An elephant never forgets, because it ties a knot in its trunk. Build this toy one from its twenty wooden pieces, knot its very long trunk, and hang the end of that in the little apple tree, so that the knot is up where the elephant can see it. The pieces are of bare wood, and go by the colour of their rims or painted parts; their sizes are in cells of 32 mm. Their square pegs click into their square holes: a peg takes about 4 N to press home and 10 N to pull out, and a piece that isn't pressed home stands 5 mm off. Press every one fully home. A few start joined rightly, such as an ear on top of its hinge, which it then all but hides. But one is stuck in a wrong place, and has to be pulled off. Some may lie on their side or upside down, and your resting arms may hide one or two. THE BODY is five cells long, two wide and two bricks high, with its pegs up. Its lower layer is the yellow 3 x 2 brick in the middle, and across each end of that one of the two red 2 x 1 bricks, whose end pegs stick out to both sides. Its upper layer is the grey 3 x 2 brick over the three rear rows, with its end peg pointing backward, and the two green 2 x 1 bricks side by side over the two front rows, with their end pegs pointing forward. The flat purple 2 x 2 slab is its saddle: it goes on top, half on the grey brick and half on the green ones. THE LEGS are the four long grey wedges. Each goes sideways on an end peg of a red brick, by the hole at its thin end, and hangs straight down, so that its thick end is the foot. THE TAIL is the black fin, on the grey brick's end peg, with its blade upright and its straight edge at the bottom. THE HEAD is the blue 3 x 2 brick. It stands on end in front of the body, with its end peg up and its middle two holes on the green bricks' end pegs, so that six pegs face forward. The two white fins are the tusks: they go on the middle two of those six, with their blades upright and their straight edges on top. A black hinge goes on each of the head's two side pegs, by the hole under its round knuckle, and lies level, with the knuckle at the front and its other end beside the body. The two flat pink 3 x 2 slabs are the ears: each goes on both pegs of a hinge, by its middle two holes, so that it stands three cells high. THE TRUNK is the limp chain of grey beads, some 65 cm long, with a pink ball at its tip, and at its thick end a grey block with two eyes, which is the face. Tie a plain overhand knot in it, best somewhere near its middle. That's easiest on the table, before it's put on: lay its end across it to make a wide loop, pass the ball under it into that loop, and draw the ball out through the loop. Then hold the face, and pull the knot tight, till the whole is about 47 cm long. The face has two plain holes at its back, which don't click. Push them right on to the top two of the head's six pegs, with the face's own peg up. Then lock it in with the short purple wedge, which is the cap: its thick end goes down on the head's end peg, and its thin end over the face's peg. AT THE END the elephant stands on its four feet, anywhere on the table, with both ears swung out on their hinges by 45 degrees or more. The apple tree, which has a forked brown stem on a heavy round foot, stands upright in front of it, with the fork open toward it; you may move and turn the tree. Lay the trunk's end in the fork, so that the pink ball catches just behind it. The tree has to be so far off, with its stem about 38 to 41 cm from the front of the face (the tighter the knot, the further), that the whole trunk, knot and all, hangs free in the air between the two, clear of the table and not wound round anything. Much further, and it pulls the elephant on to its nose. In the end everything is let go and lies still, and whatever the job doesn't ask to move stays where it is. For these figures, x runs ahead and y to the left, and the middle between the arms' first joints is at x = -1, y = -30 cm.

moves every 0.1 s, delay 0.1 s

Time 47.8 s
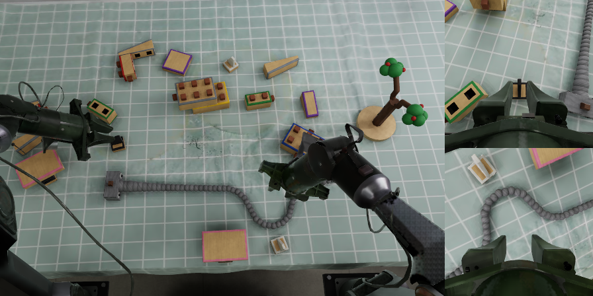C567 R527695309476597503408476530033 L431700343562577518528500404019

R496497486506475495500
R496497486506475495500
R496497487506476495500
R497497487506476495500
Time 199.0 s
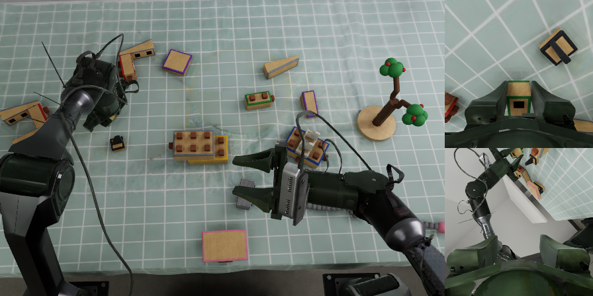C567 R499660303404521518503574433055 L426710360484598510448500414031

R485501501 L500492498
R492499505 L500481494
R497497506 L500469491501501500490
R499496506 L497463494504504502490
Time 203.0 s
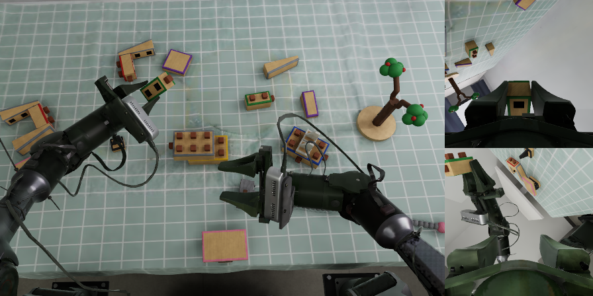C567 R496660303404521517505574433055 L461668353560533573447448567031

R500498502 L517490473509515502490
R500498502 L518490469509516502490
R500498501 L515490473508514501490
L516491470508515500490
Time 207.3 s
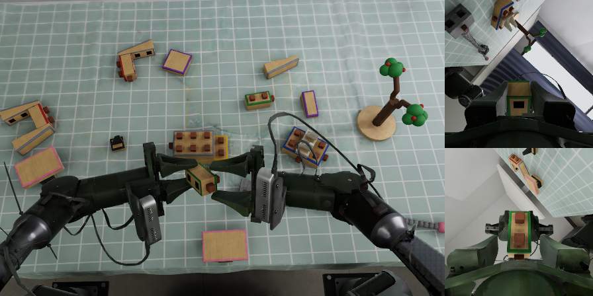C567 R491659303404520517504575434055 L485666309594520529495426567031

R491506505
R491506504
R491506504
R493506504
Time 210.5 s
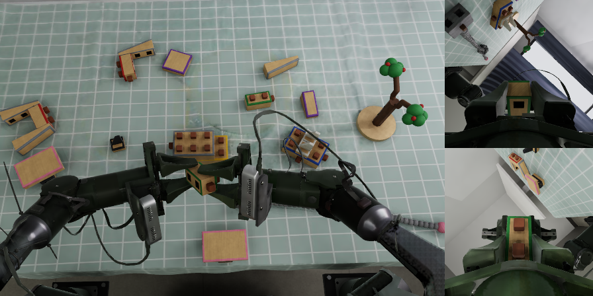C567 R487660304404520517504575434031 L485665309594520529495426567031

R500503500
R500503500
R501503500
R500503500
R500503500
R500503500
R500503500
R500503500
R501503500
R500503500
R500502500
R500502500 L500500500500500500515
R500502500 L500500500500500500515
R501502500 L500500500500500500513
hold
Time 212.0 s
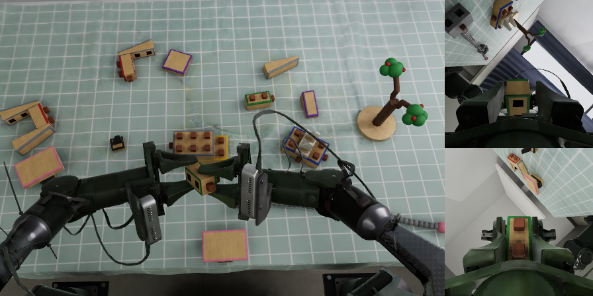C567 R486661304404521517504574432031 L485665309594520529495426567045

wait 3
L500500499
L499499499
L495495495
L490492490
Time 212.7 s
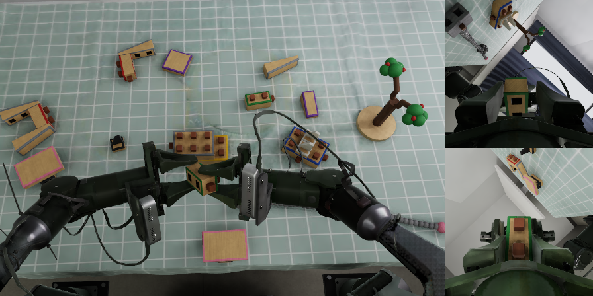C567 R487661304404521517504573432031 L485665309594519529495425566045

R500499504500503500490 L483489487499498501500
R501499508499504500490 L480489486
R501499509498505500490 L482491488498498501500
R501497512497506501490 L484497496498497501500
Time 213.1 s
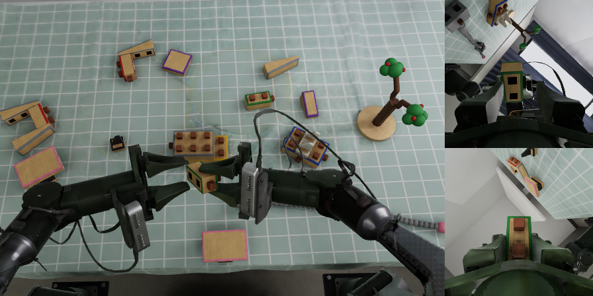C567 R487662305404522519503573432031 L480659306593518531493424565046

R501496514496507502490 L486502502498495501500
R501495514496507502490 L487504505498495501500
R501494514497506502490 L489504505498495501500
R500494513498505503490 L491504504498496502500
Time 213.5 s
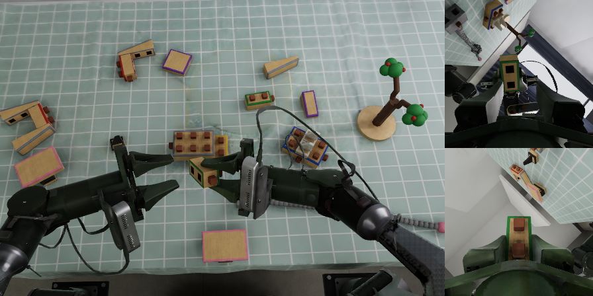C567 R488662308406523524499571429031 L475657307591518537489424564046

R500493513498505503490 L492504503498497502500
R500494513498505502490 L492505503498497501500
R501494513498505502490 L492504504498497501500
R500495512498504502490 L494503503499497501500
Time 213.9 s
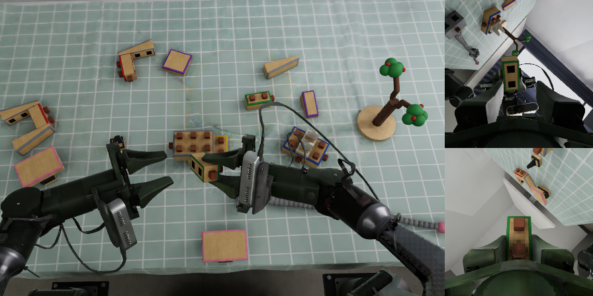C567 R488662310406522527496570428031 L473657308590518540487424564046

R500495509498503502490 L496504501
R499495507499503502490 L498505500
R499495507 L498505500
R499495506 L499506500
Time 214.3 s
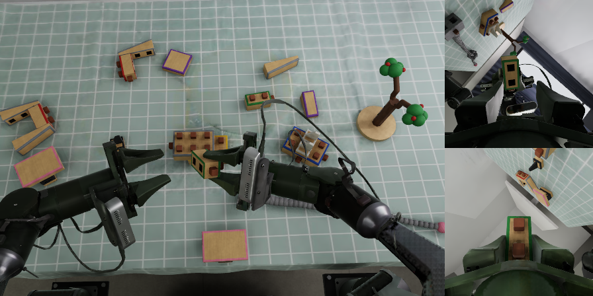C567 R488661312407522529493568427031 L472657309589518542486424563046

R498496504 L499506499
R498496504 L499506499
R498496504 L499506500
R498496504 L499506500
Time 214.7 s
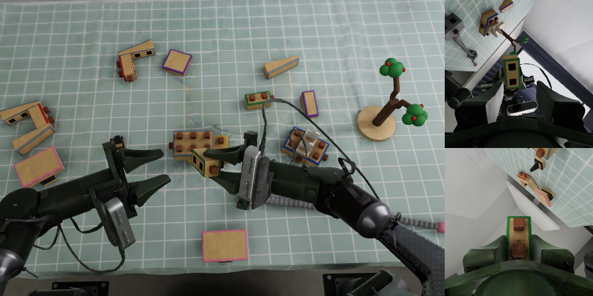C567 R488661312407521529493568427031 L472657309589518542486424563046

R498496503 L499506500
R498497503 L499506500
R498497503 L499506500
R499497503 L499505500
R499497503 L499504500
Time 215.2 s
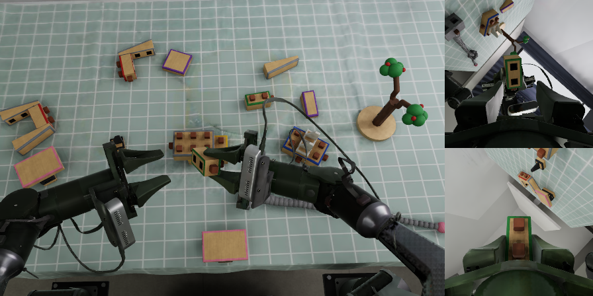C567 R488661312407521530492568427031 L472657308589518542486424564046

R498497502 L499503501
R498497502 L499503501
R498497502 L499502501
R499497502 L499502501
R499497503 L499502501
R498497502 L499502501
R498497502 L499502501
R498497502 L499502501
R499497502 L499502501
R498497502
R498497502
R499497502
R502496512497505501490 L488499511500494500500
R504495522494509503490 L476498520500489500500
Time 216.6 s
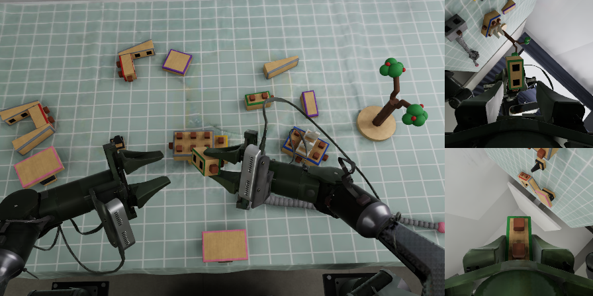C567 R489661313407522530492568427031 L470658309588519543485425564046

R505495527492512504490 L471497524501486500500
R508495531491514504490 L468496524501485500500
R510496532490516505490 L466495524502485500500
R509496528491514505490 L470495520502487500500
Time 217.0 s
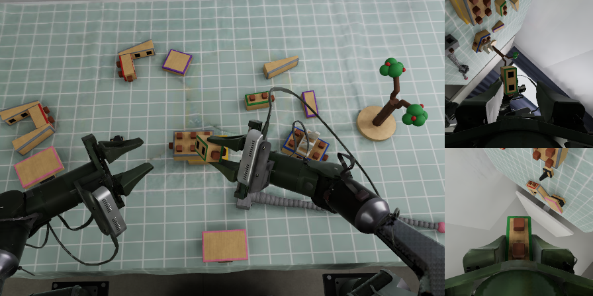C567 R490660320411522539482562424031 L461658316581519556476425561046

R512497530490516505490 L475494515502490500500
R514497534488517506490 L479494513502491500500
R517497536487519507490 L487495508502495500500
R518498536486520508490 L495495504
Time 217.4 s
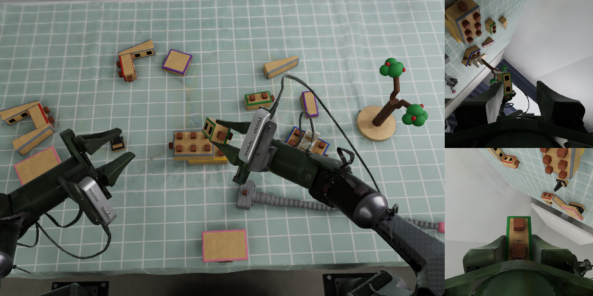C567 R494660331419524554463550422031 L452658321572519566468424557046

R519500533486520508490 L499495503
R520500532486520509490 L500495502
R520501530486519509490 L500495502
R520502529486519509490 L500495502
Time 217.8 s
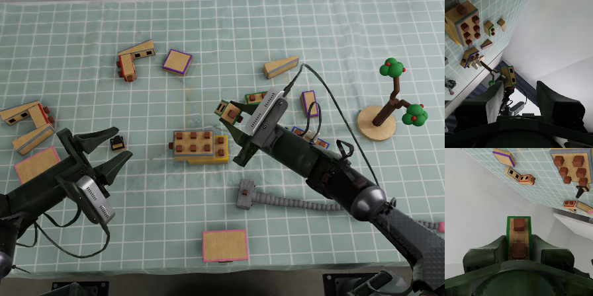C567 R499661340429527565445536425031 L452658321572519567468424557046

R521503526486518510490 L500495502
R521504525486518510490 L500495502
R521504522486518510490 L500496502
R520505521486518510490 L500497501
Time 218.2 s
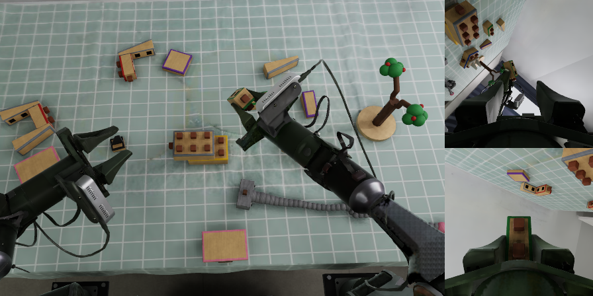C567 R506663348441533573428519433031 L451657321572519567468424556046

R520506519485518511490 L500498501
R519507517485518511490
R519507515486517511490
R518507514486517511490
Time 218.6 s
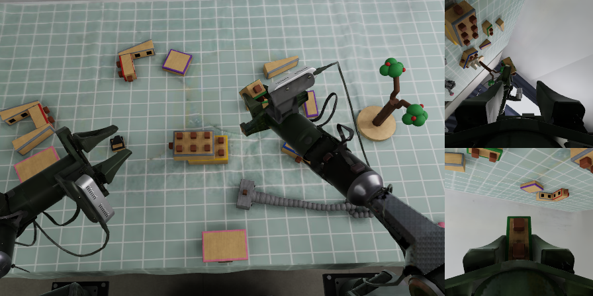C567 R512666353452541578415501448031 L451657321572519567468424556046

R517508512486517512490
R516509510486517512490
R515509508486516512490
R514509507486516512490
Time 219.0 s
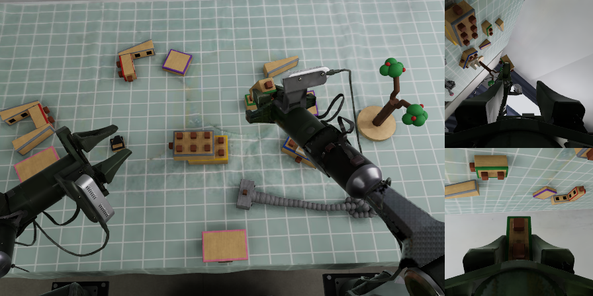C567 R518670356462550578408483466031 L451656321572519567468423556046

R513509505486516512490
R512510504486516512490
R511510503486516512490
R509510502486516512490
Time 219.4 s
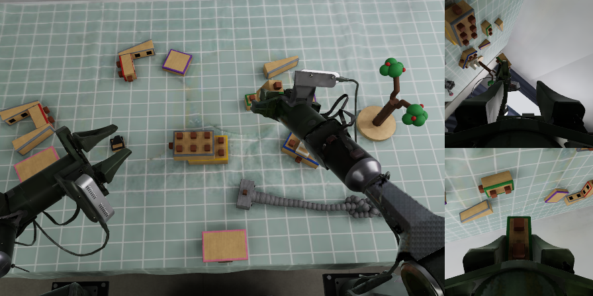C567 R522674357470559575406468487031 L451656321572518567468423556046

R508510500485515512490
R507510499485515512490
R505510497485515513490
R503509496485514513490
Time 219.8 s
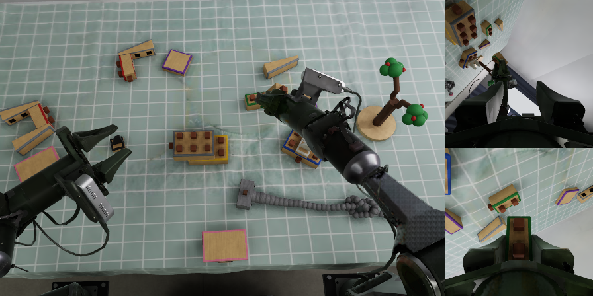C567 R525678357474568568411456510031 L451656321572518567468423556046

R501509495485514513490
R500508495485514513490
R498508494485514513490
R498507493485513513490
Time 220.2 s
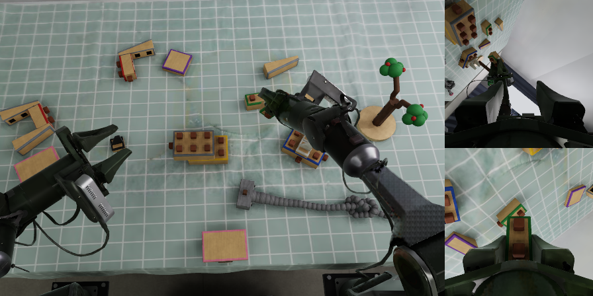C567 R525682354475576559421449533031 L451656321572518567468423556046

R496506492484513513490
R494505491484513513490
R492504490484512513490
R491504490484512513490
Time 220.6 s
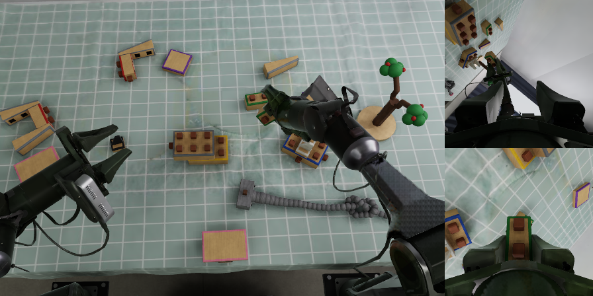C567 R524685351472583549434447553031 L451656321572518567468423556046

R490502489483512514490
R489501489483512514490
R487499488483511514490
R486498488483510514490
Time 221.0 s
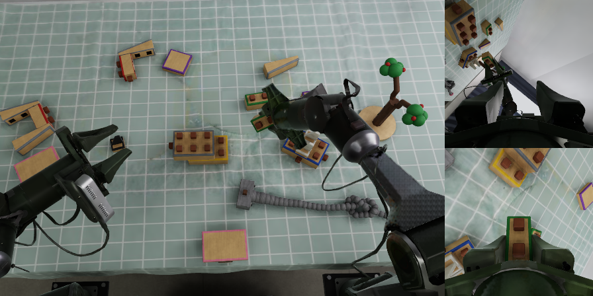C567 R521686347466587536450451571031 L451656321572518567468423556046

R484496487482510514490
R483495487482510514490
R483493486482509514490
R482491486482508514490
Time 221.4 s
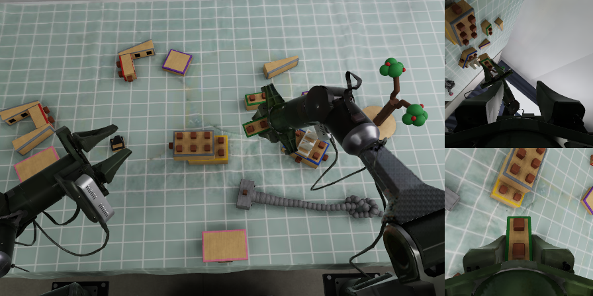C567 R516685342456587522467462587031 L451656321572518567468423556046

R481494487481508514490
R480497487481507515490
R481507488481507516490
R481514489482507516490
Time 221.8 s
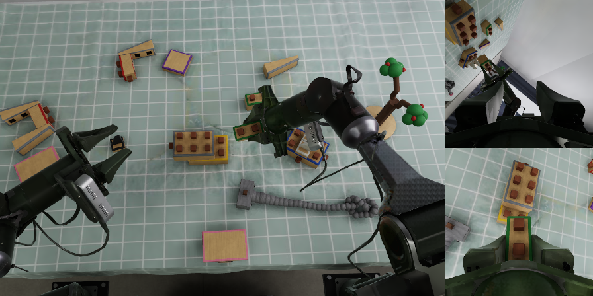C567 R510684338446583511479474594031 L451656321572518567468423556046

R482519490482507516490
R483522490483507515490
R488515493488505511490
R492513495491504509490
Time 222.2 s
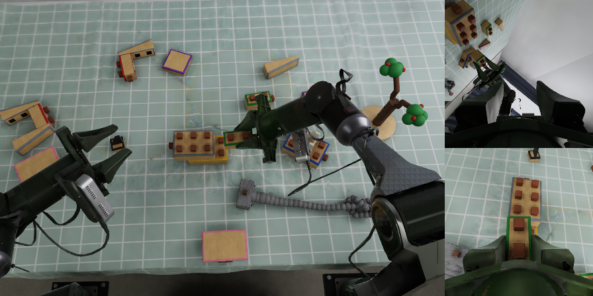C567 R504691335432574500492492599031 L451656321572518567468423556046

R494513497493504507490
R495513497494504506490
R497513498496502504490
R499511500497501502490
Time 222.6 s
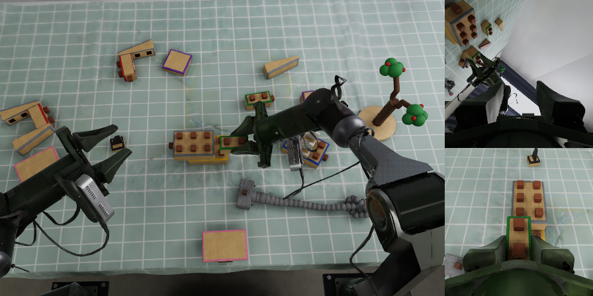C567 R503694334428569498496498600031 L451656321572518567468423556046

R500511500
R500511499
R500507499
R500507499
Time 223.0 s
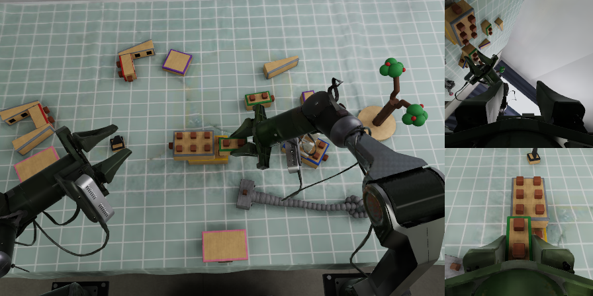C567 R503697334428569498496499600031 L451656321572518567468423556046

R500507499
R500507499
R500505498
R500503498
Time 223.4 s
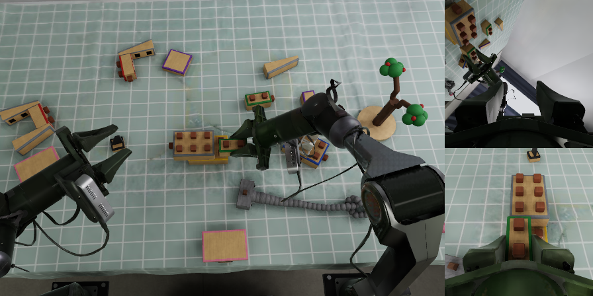C567 R502698335428569498496499600031 L451656321572518567468423556046

R500502498
R500502498
R500502499
hold
hold
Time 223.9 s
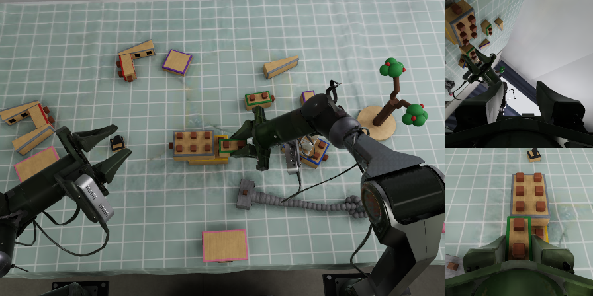C567 R502699334428569498496500600031 L451656321572518567468423556046

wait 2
R498501500
R496502500
R494503502
R492503503
R492502503
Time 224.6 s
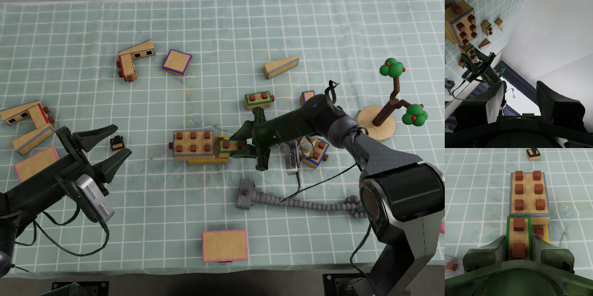C567 R502700335428569497497501600031 L451656321572518567468423556046

R492499503
R494498504
R496498503
R497501503
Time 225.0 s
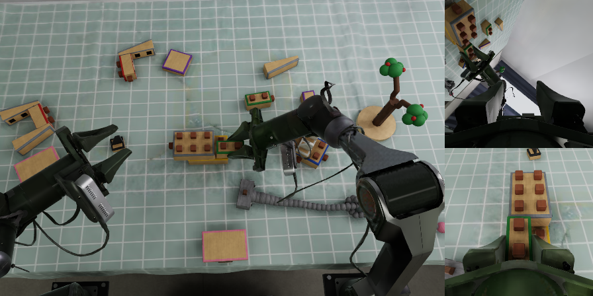C567 R501701335428569497497501600031 L451656321572518567468423556046

R497504503
R497504503
R499506502
R501508501
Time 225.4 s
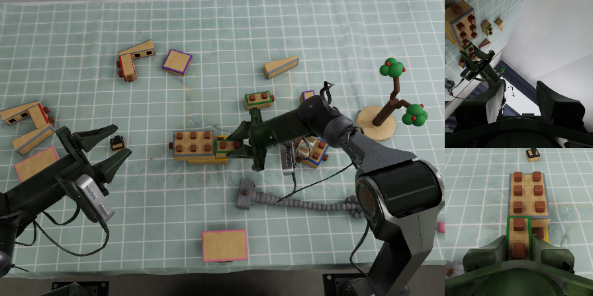C567 R500701335427568497497501600031 L451656321572518567468423556046

R501507501
R500507500
R500507499
R501507499
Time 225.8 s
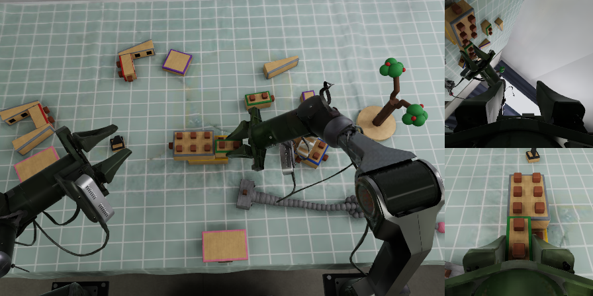C567 R500701335426567498497500600031 L451656321572518567468423556046

R501507499
R501507499
R501507499
R501507499
R501507499
R500507496499499498490
R499508493498499498490
R498508491497498498490
R498508489497498498490
R498509488497498498490
R498509487497497498490
R497509485496496498490
R497509486496497498490
R497509487497497498490
R497509487497497498490
R497509488497497498490
R497508488497497498490
R497508488497497498490
R497509487497497498490
R497509487497497498490
R497509488497497498490
R497509488497497498490
R497509485496496498490
R496510481496495498490
R496510480495495498490
R496510478495494498490
R495510477494494498490
